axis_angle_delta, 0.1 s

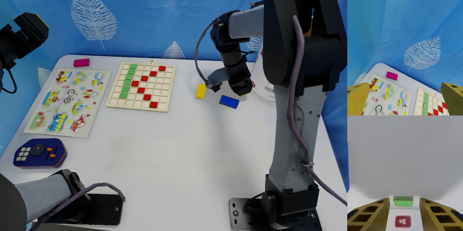R 395 -212 14, 3 -40 -92, 99 14 -3, 38. L 350 374 254, 95 9 -29, 20 -89 41, 94. Camera -79 -21 555, 55 5 -84, 4 -100 -4

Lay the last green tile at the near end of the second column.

right position: -0.2 -0.3 0.8; rotation: -0.10 -0.78 0.61 0.7; gripper: 3.9
left position: 0.0 0.0 0.0; rotation: 0.83 -0.51 -0.22 0.1; gripper: 9.4
